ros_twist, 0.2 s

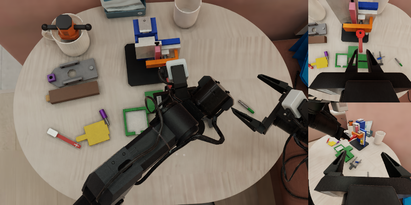R 361 -210 174, 66 73 -20, 74 -67 -1, 96. L 402 -35 132, 66 8 -75, 12 -99 0, 24. Camera 159 26 910, 26 -1 -97, -6 -100 0

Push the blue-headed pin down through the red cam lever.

right_twist: {linear: {x: 0.000, y: 0.000, z: 0.000}, angular: {x: 0.00, y: 0.00, z: 0.00}}
right_gripper: {position: 0.097}
left_twist: {linear: {x: -0.056, y: -0.106, z: -0.016}, angular: {x: -0.14, y: 0.11, z: -0.64}}
left_gripper: {position: 0.019}
